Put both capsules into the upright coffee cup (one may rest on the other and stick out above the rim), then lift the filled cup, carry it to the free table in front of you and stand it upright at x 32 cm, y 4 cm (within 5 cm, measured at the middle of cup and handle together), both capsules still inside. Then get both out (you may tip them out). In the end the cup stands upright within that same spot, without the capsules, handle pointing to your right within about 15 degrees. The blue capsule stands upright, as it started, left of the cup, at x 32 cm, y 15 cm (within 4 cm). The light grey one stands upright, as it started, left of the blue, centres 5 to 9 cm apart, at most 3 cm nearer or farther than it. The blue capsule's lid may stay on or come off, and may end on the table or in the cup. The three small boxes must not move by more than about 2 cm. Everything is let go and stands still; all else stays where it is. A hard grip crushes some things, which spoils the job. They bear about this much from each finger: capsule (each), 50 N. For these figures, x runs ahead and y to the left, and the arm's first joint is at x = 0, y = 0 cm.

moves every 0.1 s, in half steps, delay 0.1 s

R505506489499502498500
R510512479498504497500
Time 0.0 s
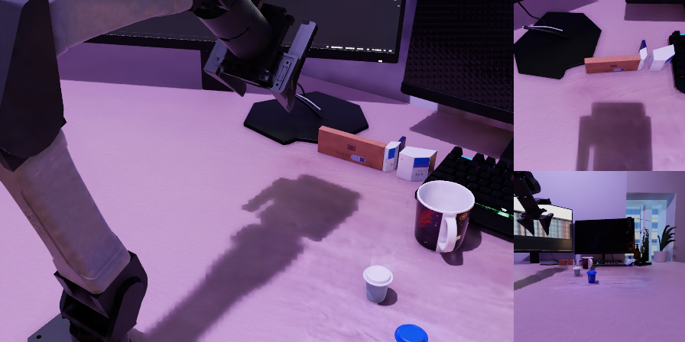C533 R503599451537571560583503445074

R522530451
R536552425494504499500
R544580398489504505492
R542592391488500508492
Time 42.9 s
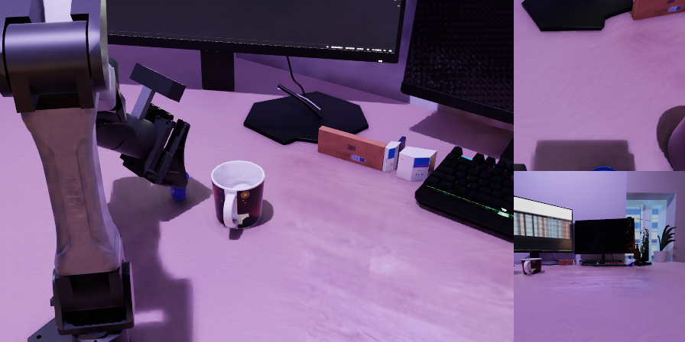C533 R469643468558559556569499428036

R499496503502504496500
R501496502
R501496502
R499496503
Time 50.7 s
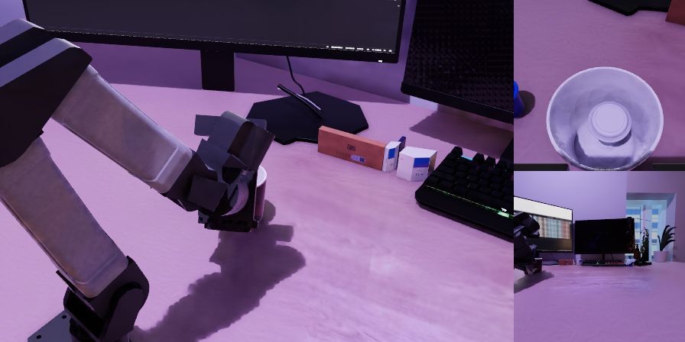C533 R491646443507559580599503489012

R500434483491488504490
R518434476487476499490
R528436466483464497490
R549430433462438501490
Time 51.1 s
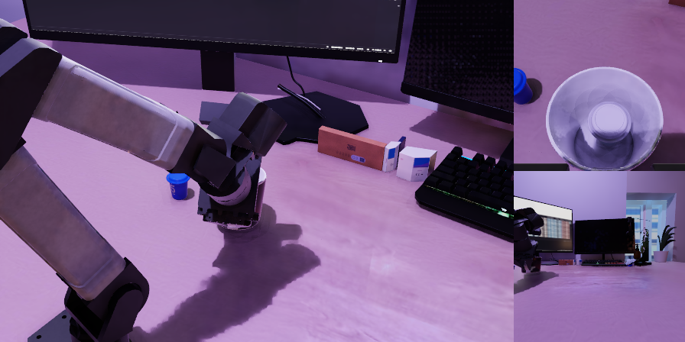C533 R494640438503568573599505491012

R560428399441418506490
R597412383422406500490
R618400374411400493490
R627402392407406481490
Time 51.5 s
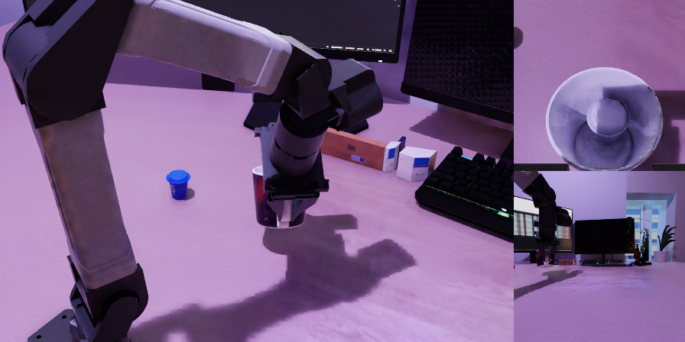C533 R517628426486589543597504523012

R631408404408416471490
R627422421413420460490
R634430438414418452490
R626440461419422441490
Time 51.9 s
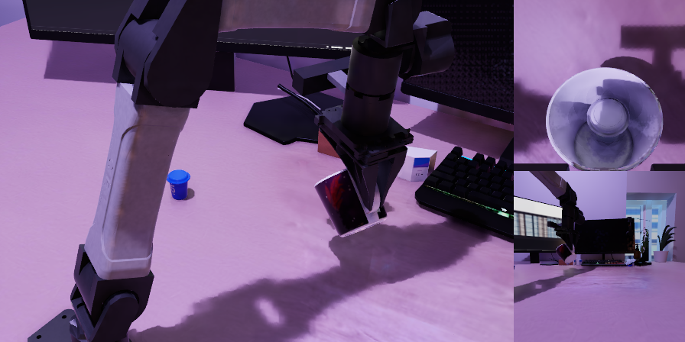C533 R542618418500600500583501556012

R622442477424426431490
R587446489433446422490
R557446498440464415490
R511430509448482409490
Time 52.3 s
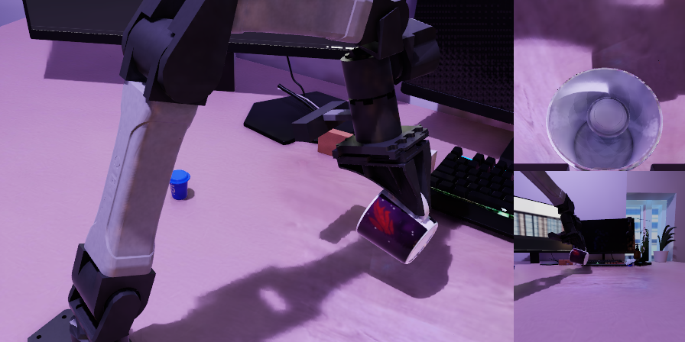C533 R552621415529590468562508578012

R487414523455496402490
R477416530462500405490
R470428527468504410490
R474438518473506421490
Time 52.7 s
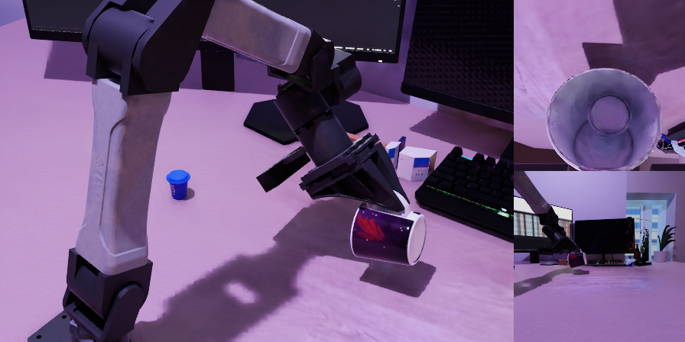C533 R545619421561565454555507583012

R476448514474506430490
R483462511477506445490
R484474508479504459490
R491478504485502471490
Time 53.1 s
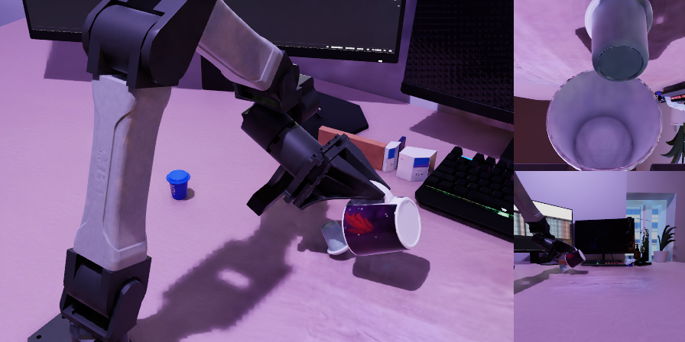C533 R541617424573544448557503582012

R497478502489500481490
R500476500491500487490
R503476501492500488490
R503476501493500490490
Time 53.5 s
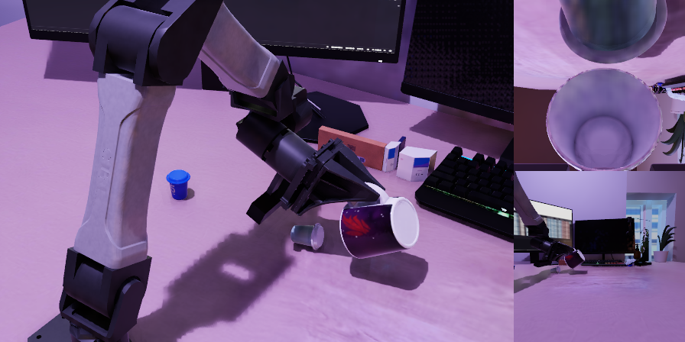C533 R540618424574540447557503582012

R503476501493500490490
R503476501493500490490
R503476501493500490490
R501478502494500492490
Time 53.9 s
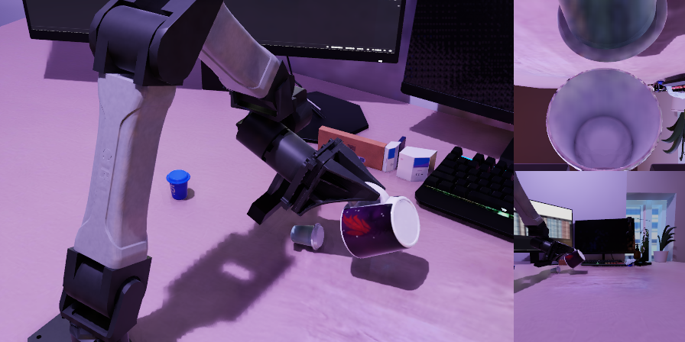C533 R540617424575538446557502582012

R501482502494500495490
R501488502
R501492502
R501494502
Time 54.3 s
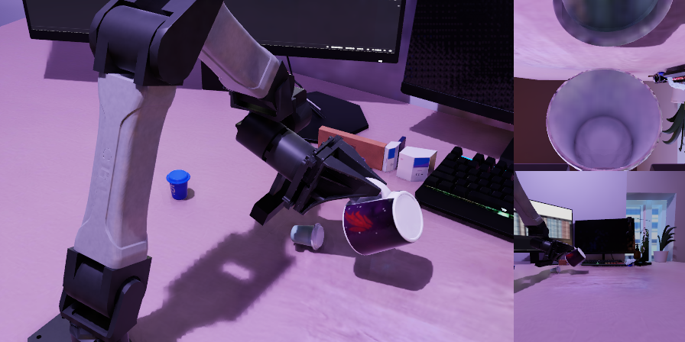C533 R540615424576535445557503582012

R501496504
R502496503
hold
hold
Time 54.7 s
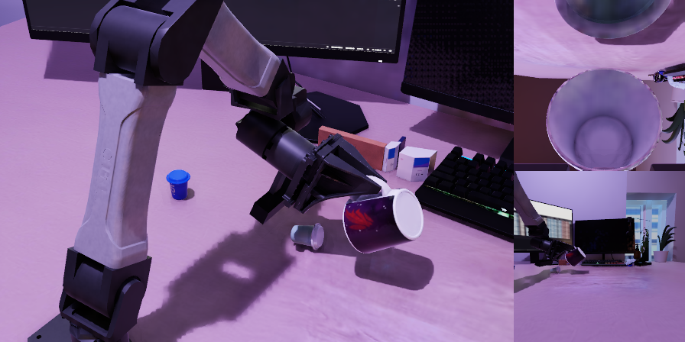C533 R541614425576535445557503582012

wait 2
R507496493509500523490
R516490484517498546490
R518482473530502562490
R516470463539506565490
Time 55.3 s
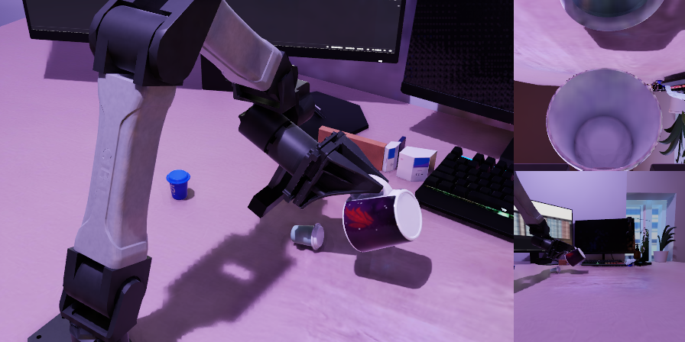C533 R543614424571547447557507582012

R497470461545512566490
R474484465548514571490
R427498475552520576490
R390504480556526578490
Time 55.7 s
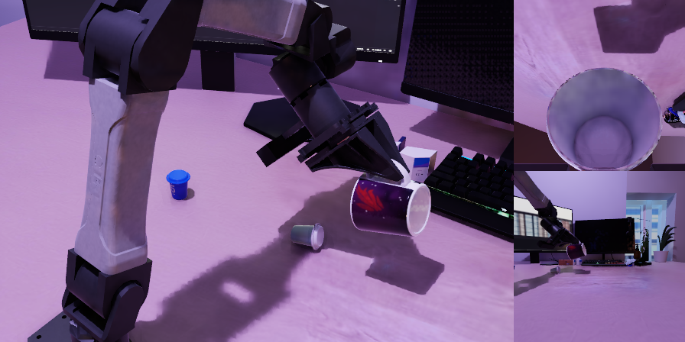C533 R545608419550574454563505577012

R360508496564526577490
R344512509572528574490
R354526527578522573490
R369536545583514572490
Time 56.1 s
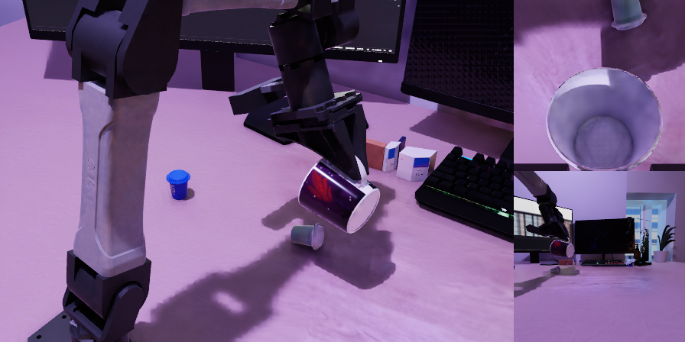C533 R527609419519595474569506572012

R386556570588506576490
R391572589594500581490
R398582610597496582490
R407578631603494577490
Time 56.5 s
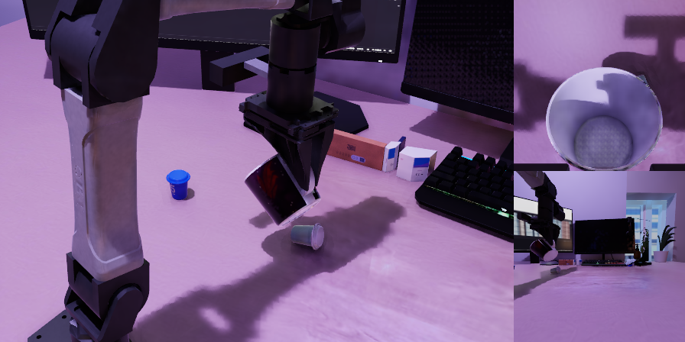C533 R513619424484599506572508569012

R421566636602494569490
R432560631597496565490
R444560617586494560490
R454558604581492556490
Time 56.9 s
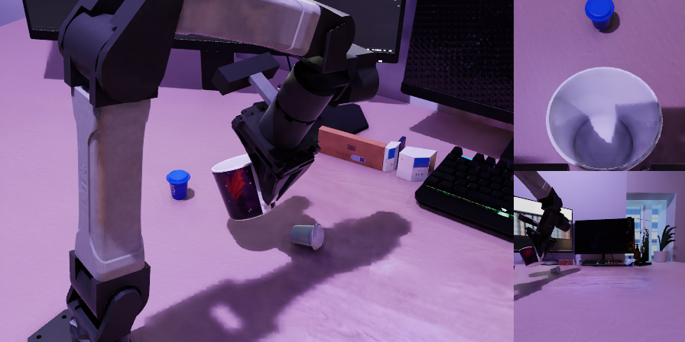C533 R502632437455582535570508571012

R465550587570492547490
R470544573560494539490
R481530554546498525490
R485518539534502518490
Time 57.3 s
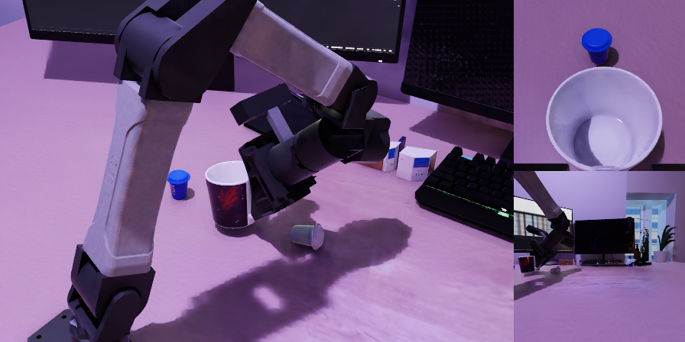C533 R499643445439566544564508577012

R490508531528506513490
R490508528525506512490
R490508524524508510490
R489510522522508511490
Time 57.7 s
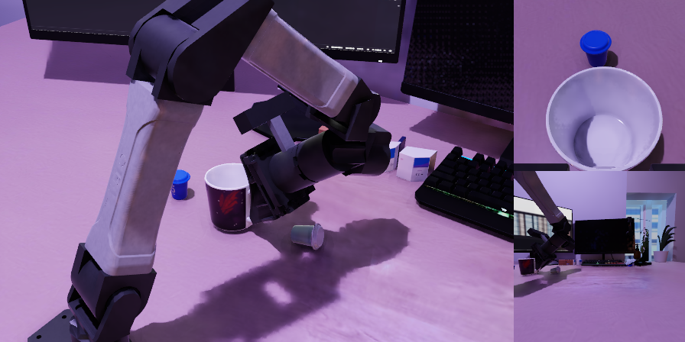C533 R499645446438563546563506578012

R489508520520508511490
R491508518518506509490
R490508517518506509490
R490506517518506509490
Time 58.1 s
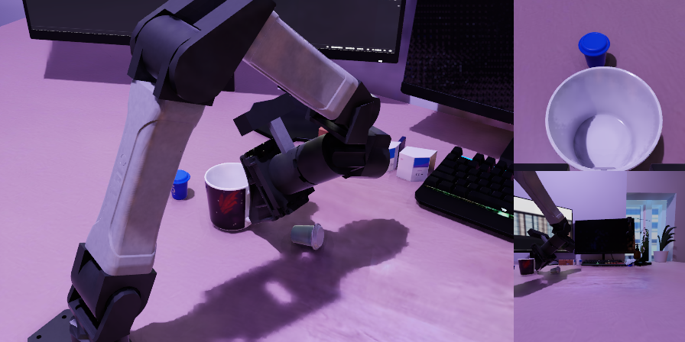C533 R499645446437562547563505577012

R491506516518506509490
R491506516517506510490
R493504514516506509490
R495502513512506507490
R497500509508504504490
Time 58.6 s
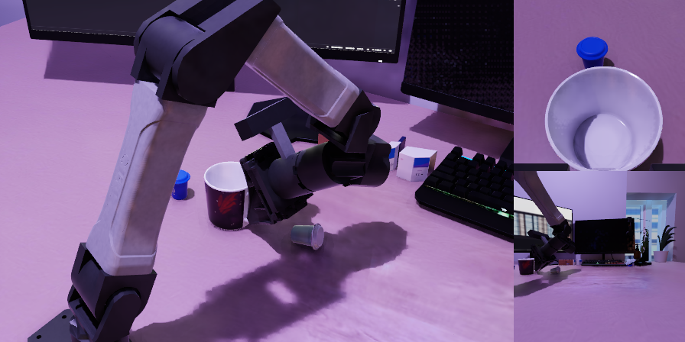C533 R498646448436558551565503576012

R497498507
R498498504
hold
hold
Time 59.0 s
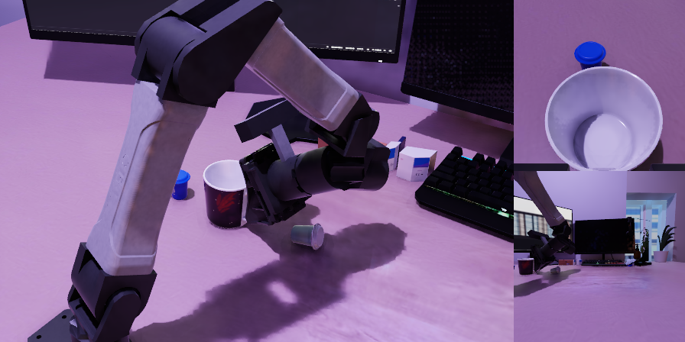C533 R497646448436556553565503576012

hold
R500498500500500500529
R500498500500500500529
R499484496498500501526
R498472489495500503500
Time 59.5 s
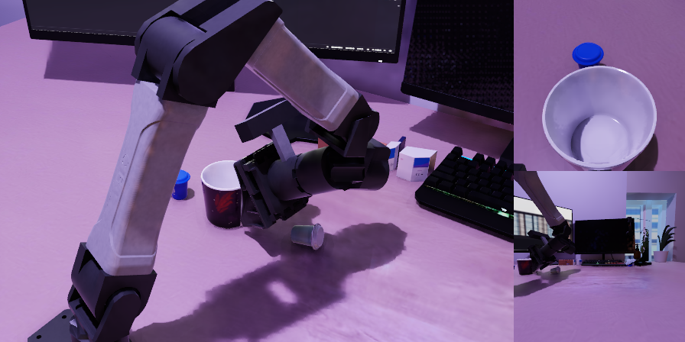C533 R497646449436556554565502576042

R500438486492506506500
R505402482489512505500
R523378491487534495500
R537368497484554487500
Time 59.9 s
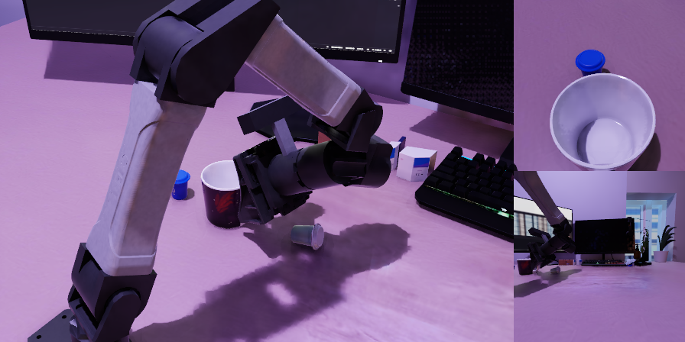C533 R498639448438556555569505572041

R546394500476584482500
R560432500469606480500
R557476488459622486500
R556494483456632489500
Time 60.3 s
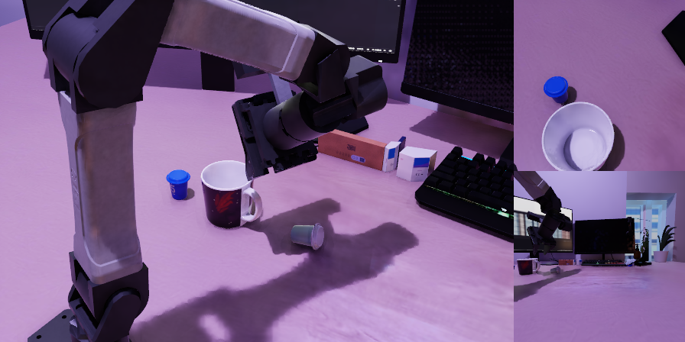C533 R502625446468566568592505538041

R551500480454634493500
R548498475454636493500
R547498470454636497505
R540502466455634501505
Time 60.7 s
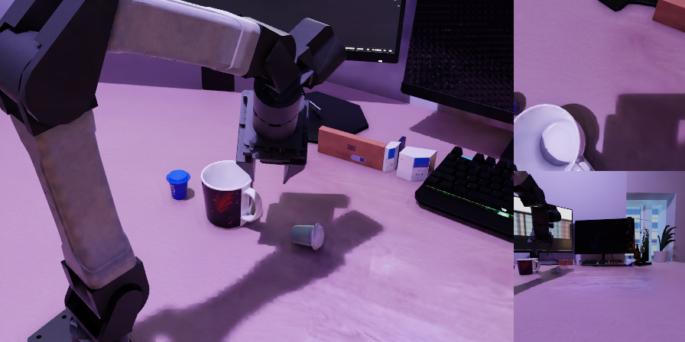C533 R505628444504583556598508482042

R536500464458634506505
R534498468462632511500
R526498468464630517500
R516498467465628524500
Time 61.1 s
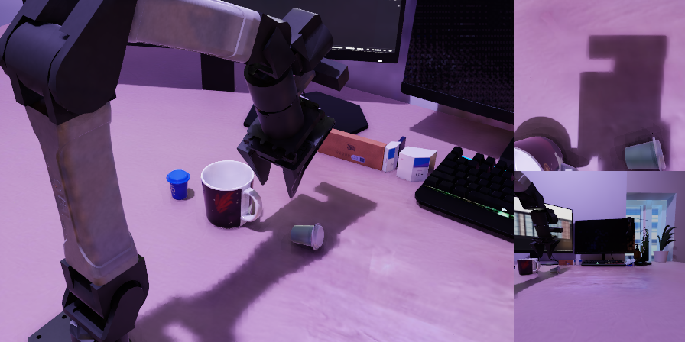C533 R508630442522592531571507429046

R510496469469626529500
R506496469474624532500
R509494470479624536505
R513494469484626537505
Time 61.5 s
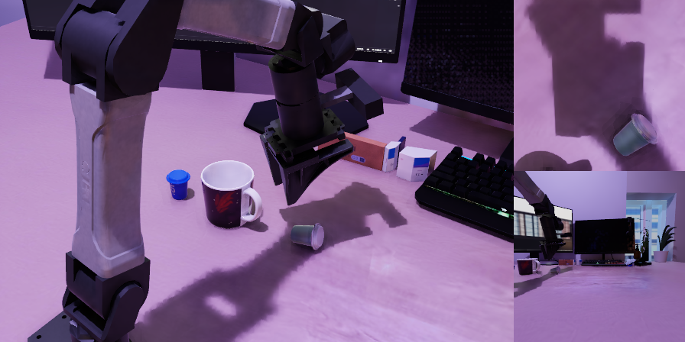C533 R509633442515598509520506402049

R515492475489616534500
R510492483495604532500
R505488489499574523500
R506486491500550514500
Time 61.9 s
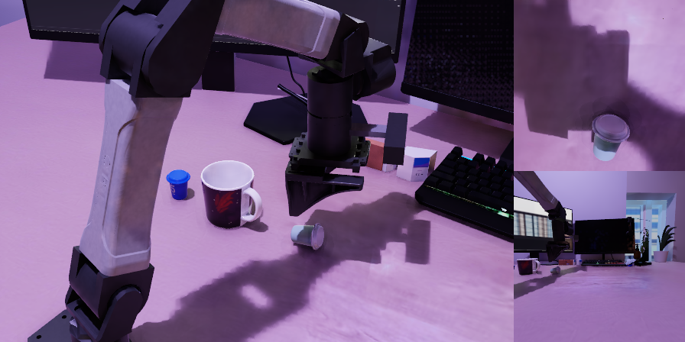C533 R513635440502600501468502405051

R504484495500528507500
R502482496498516504500
R501482497497510502500
R502484496497508502500
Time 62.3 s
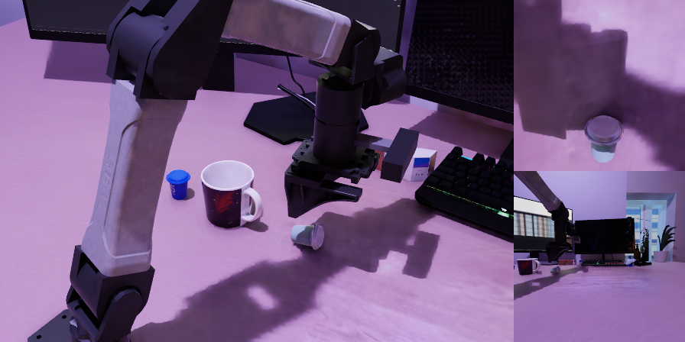C533 R513635440499600502459501409051

R502482496496506501500
R502482496497506499500
R502484496
R500492493
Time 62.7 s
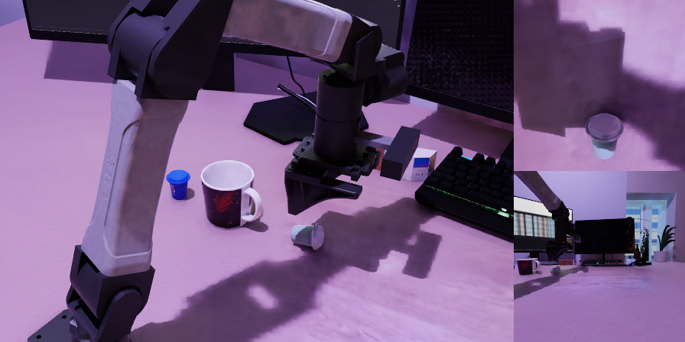C533 R513633440499600502457501410051

R501494494
R504494495
R505496497
R505496497
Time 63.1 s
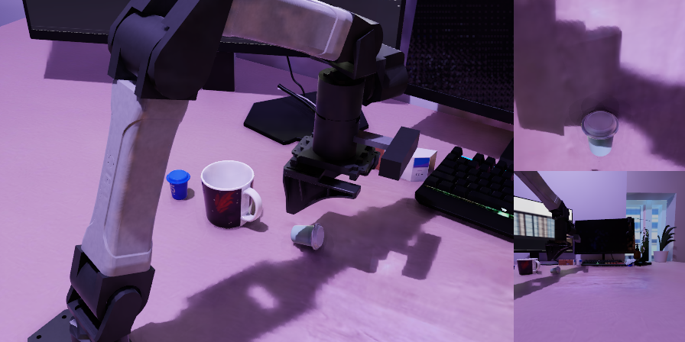C533 R512633439498600501456500410051

R503498498
R503498501
hold
hold
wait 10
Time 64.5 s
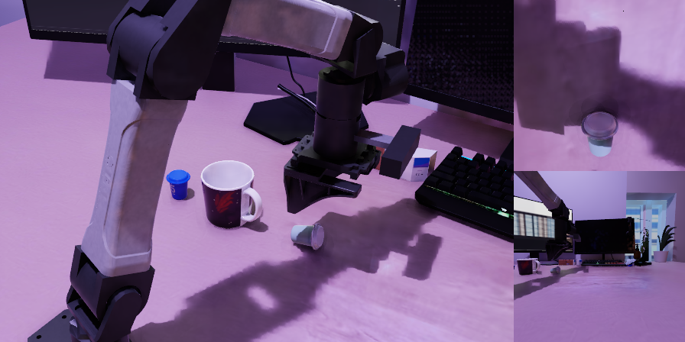C533 R513633439499600501456500410051

hold
R508510502503498501500
R514520500505496504500
R527544496507494507500
R536566492510492510500
R532584493506492513500
R519592497506494515500
